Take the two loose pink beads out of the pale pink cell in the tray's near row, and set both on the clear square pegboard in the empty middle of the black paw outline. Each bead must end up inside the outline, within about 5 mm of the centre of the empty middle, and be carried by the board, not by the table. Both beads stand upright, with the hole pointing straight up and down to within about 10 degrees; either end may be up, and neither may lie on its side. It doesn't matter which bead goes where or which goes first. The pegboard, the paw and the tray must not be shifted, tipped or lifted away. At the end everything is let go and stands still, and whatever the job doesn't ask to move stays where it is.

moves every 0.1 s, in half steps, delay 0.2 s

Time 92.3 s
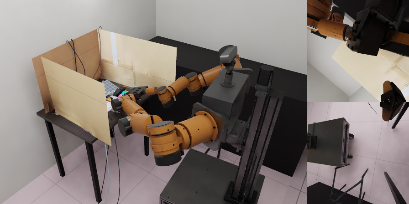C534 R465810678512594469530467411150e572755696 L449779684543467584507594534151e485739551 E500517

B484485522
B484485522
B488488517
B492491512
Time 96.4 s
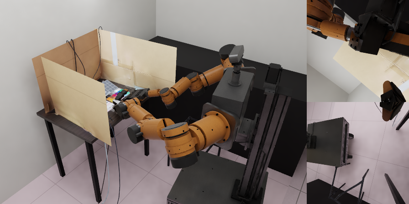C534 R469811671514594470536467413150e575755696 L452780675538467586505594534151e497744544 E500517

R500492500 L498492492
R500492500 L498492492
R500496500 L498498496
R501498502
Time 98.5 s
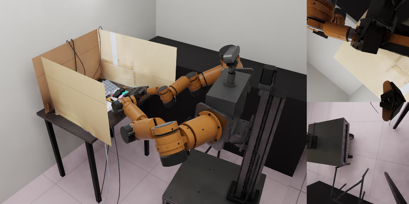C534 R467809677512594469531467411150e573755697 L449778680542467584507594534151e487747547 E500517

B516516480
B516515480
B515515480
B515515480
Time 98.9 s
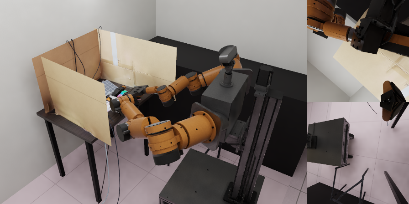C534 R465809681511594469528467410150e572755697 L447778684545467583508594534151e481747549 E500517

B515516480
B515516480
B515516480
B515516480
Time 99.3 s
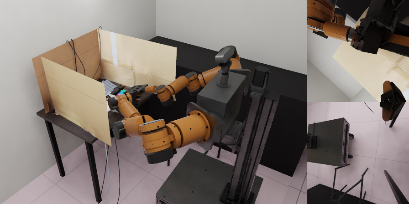C534 R464809684511594469526467409150e572755697 L446778687547467581509594534151e476747552 E500517

B515516480
B515516480
B515516480
B515516480
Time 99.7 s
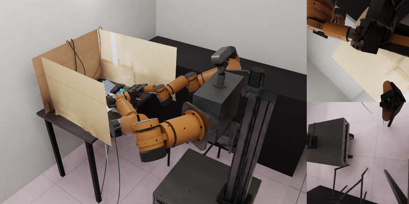C534 R463809688509594468523467408150e571755697 L445778692550467580510594533151e470747556 E500517

B515516480
B515515480
B515515480
B515515480
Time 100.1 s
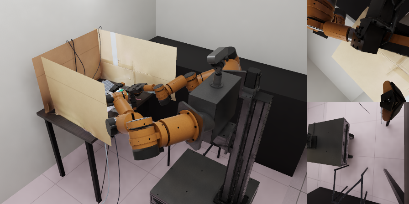C534 R462809691508594468520467408150e570755697 L444778696553467578511594533151e465747559 E500517

B515516480
B515516480
B515516480
B515516480
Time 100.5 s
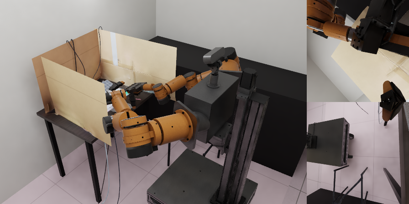C534 R461809695507594468517467407150e569755698 L444778700555467576512594533151e460747563 E500517

B515516480
B515516480
B515516480
B512513484
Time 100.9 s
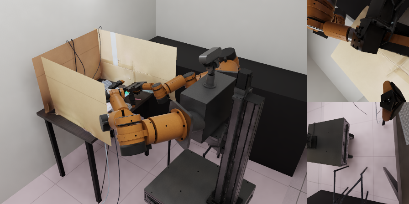C534 R460809698506594468514467407150e569755698 L443778704558467574513594532151e455747566 E500517

B508509489
B505506493
hold
hold
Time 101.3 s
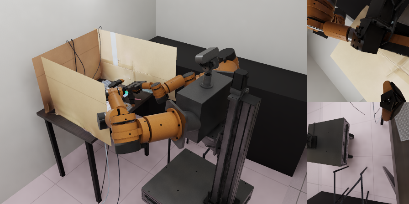C534 R460809701506594467511467406150e568755698 L443778707560467573514594532151e451747569 E500517

hold
hold
hold
hold
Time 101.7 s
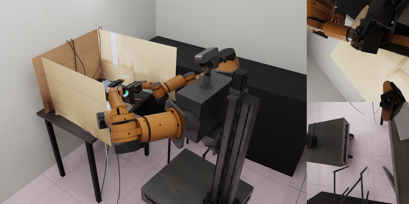C534 R460809702505594467511467406150e568755698 L443778708560467573514594532151e451747570 E500517

hold
R499502499 L503502500
R500502497 L504502502
R500502497 L504504502
R501504499 L503504500
R501504499 L503504500
R500504497 L503504500
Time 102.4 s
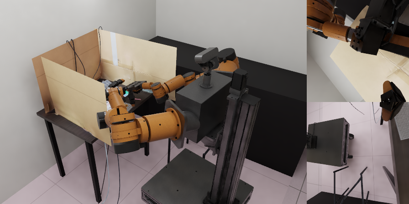C534 R460809702505594467511467406150e568755698 L444778708560467573514594532151e451747570 E500517

R500506497 L503504500
R501506499 L504504502
R501504499 L504504502
R500504500 L501504501
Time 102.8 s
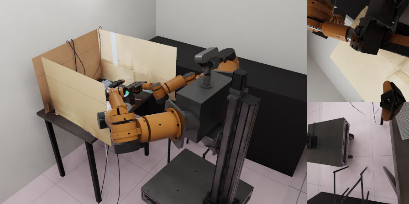C534 R460810701505594467511467406150e568755697 L444779709560467573514594532151e451747570 E500517

R500504500 L501504501
R499504499
hold
hold
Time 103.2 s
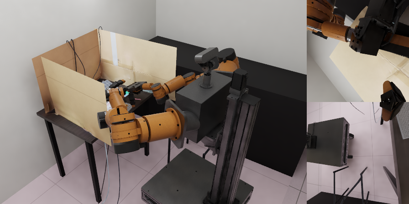C534 R460810702505594467511467406150e569755697 L445780709560467573514594532151e452747571 E500517

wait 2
R501502499 L501502501
R500504497 L501504501
R499504499 L501504501
R501506499 L501504501
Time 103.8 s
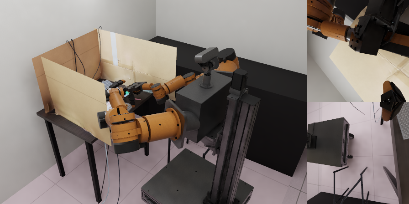C534 R460811701505594467511467406150e569755697 L445780709560467573514594532151e452746571 E500517

R501504499
hold
hold
hold
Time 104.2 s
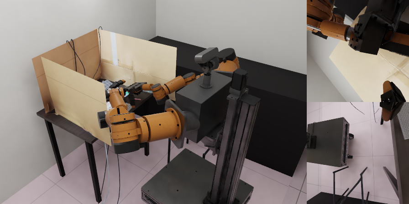C534 R460811701505594467511467406150e569756697 L445780709560467573514594532151e452746571 E500517

hold
L500502503
L501504504
hold
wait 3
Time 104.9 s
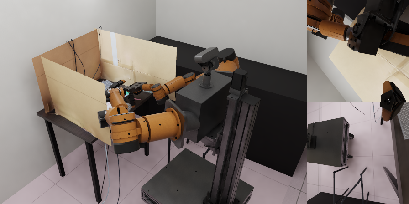C534 R460811701505594467511467406150e569756697 L445780710560467573514594532151e452745572 E500517

hold
L503500503
L504500504
hold
hold
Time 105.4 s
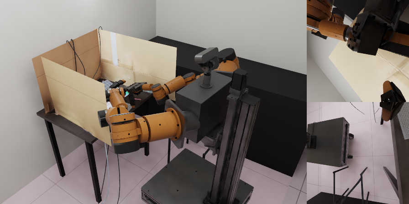C534 R460811701505594467511467406150e569756697 L445781710560467573514594532151e453744572 E500517

hold
hold
R500494500 L503492503
R500486500 L504486504
R499490501 L503490503
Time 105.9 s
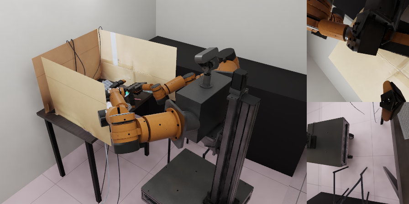C534 R460811701505594467511467406150e569755697 L446780710560467573514594532151e453743572 E500517

L500498500
hold
hold
hold
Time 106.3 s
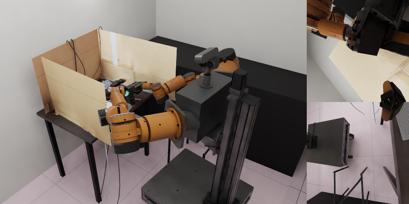C534 R460810701505594467511467406150e568755697 L446778711560467573514594532151e453742573 E500517

B497499504
B493495509
B490492513
B487488516
B486486518
B486484519
B486484520
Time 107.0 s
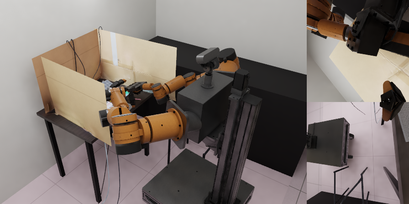C534 R461810699506594467512467406150e569755697 L446779708559467573514594532151e455742571 E500517

B486484520
B486484520
B486484520
B485484521
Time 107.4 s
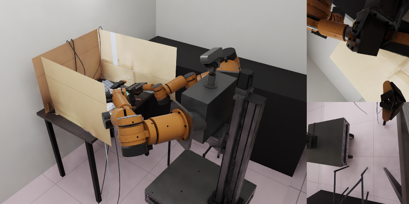C534 R461810696507594468515467407150e570755696 L447779705557467575513594532151e459742568 E500517

B485484521
B485484521
B485484521
B485484520
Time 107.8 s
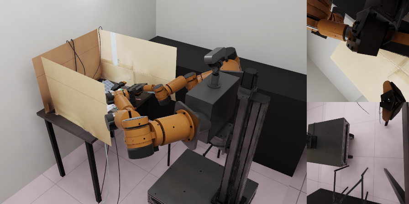C534 R462810692508594468518467407150e570755696 L447779701555467577512594533151e464742564 E500517

B486484520
B486483520
B486483521
B485484521
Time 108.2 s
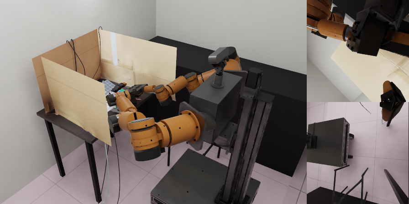C534 R463810688509594468521467408150e571755696 L448779696552467579510594533151e470742560 E500517

B485484521
B485484521
B485484521
B485484520
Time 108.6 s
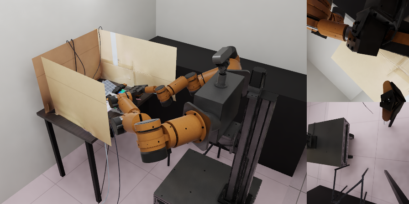C534 R464810685510594468524467409150e572755696 L448779692549467580509594533151e475742557 E500517

B485484520
B485484520
B485484521
B485484521
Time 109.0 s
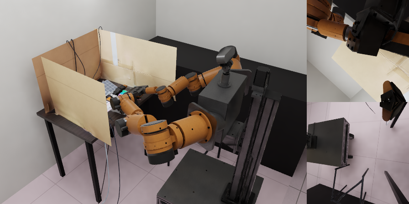C534 R465810681511594469527467410150e572755696 L449779688546467582508594534151e480742553 E500517

B485484521
B486484521
B486484521
B486484520
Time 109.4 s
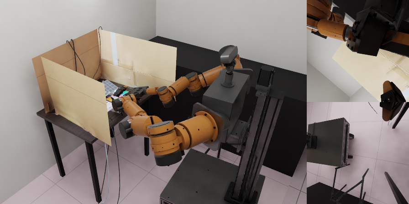C534 R466810677512594469530467411150e573755696 L450779684544467584507594534151e486742550 E500517

B485484520
B485484520
B485484521
B488487516
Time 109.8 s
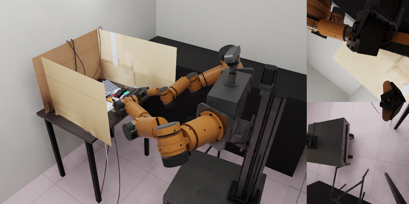C534 R467810674513594470533467412150e573755696 L451779680541467585506594534151e491742548 E500517

B492491511
B495494507
hold
hold
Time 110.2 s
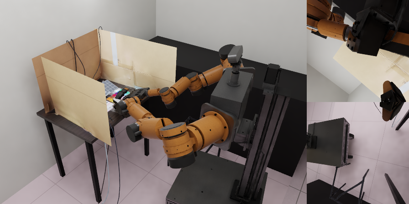C534 R468810671514594470535467412150e574755696 L452779676539467586505594534151e496742546 E500517

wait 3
B495498501
B495498501
R502508499 L502508504 B495498501
R502514499 L503514505
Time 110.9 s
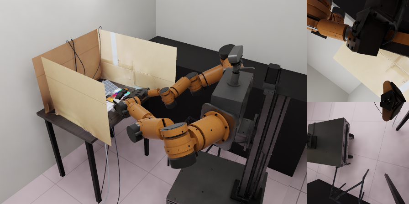C534 R469810670514594470536467413150e574755696 L452779676538467586505594534151e496742545 E500517

R502508499 L502508504
hold
hold
hold
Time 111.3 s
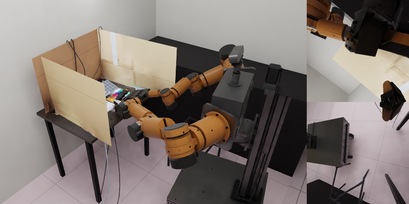C534 R469811670514594470536467413150e575756695 L453780676538467586505594534151e497740546 E500517

hold
L502500499
R500502500 L501500497
L498500496
hold
L500502496
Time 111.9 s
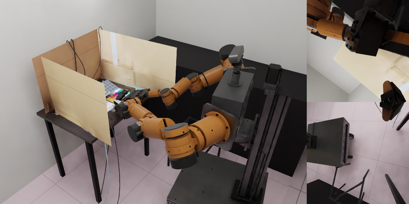C534 R469811670514594470536467413150e575756695 L453780676538467586505594534151e497741545 E500517

L500502496
L500502496
L500500496
R501500502 L500500496
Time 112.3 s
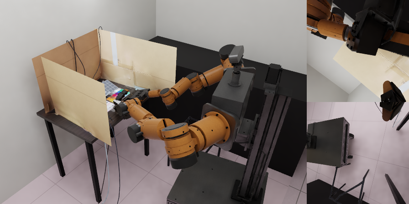C534 R469811670514594470536467413150e575756695 L453780675538467586505594534151e497743544 E500517

L500500496
R501498502 L499498494
R501494502 L499494494
R499490503 L499492494
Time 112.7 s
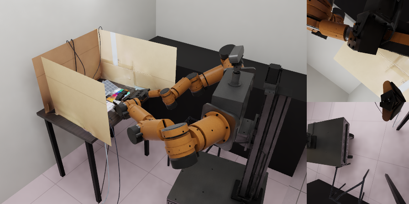C534 R470811670514594470536467413150e575756696 L452780674538467586505594534151e497745543 E500517

R499488503 L499490494
R502482504 L498484492
R502476504 L500478491
R502470504 L500470491
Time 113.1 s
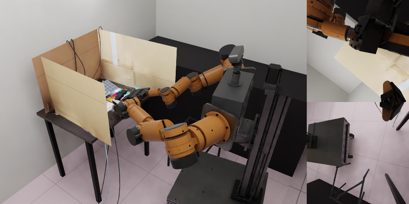C534 R470809670514594470536467413150e574755697 L451777673538467586505594534151e496747542 E500517

R503466505 L500466491
R501466506 L501468493
R501468506 L502470495
R501482502 L503482496
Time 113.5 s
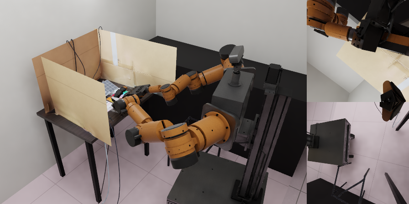C534 R470802671514594470536467413150e573753699 L451771671538467586505594534151e494748540 E500517

R500496500 L504496500
L506500499
L506500499
L504502500
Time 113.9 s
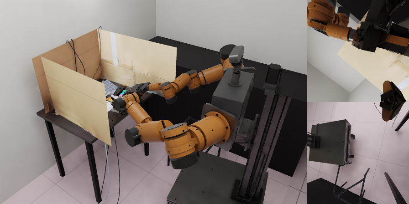C534 R470799672514594470536467413150e572752701 L450768670538467586505594534151e494748540 E500517

L504502500
L504500500
hold
hold
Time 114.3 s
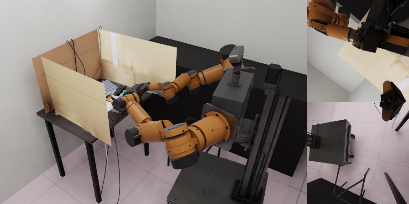C534 R470799672514594470536467413150e572752701 L451768670538467586505594534151e494748540 E500517

hold
B504497500
B508497500
B513496500
B517495500
B519495500
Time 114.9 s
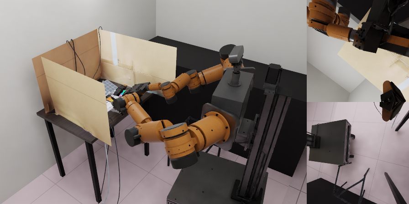C534 R470799672514594470536467413150e572752701 L450768671538467586505594534151e493748540 E500517

B520495500
B520495500
B520496500
B520496500
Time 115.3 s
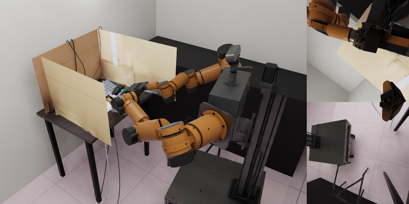C534 R466799675514594470536467413150e568752704 L447768673538467586505594534151e490748543 E500517

B520496500
B521496500
B521496500
B521496500
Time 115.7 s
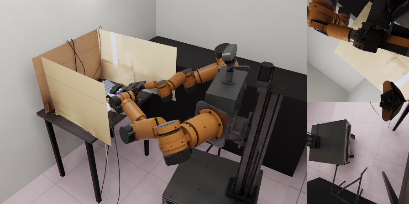C534 R462799678514594470536467413150e564752707 L443768676538467586505594534151e486748546 E500517

B521497500
B520497500
B520497500
B520497500
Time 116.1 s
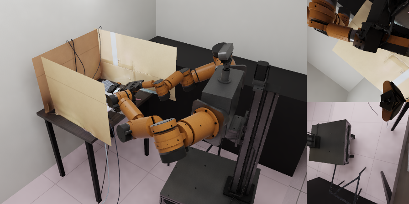C534 R458799681514594470536467413150e560752709 L438768679538467586505594534151e481748549 E500517

R498500505 B521497499
R500500500500500500500 B480503500
R500500500 B478503502
R504498491 B479503502
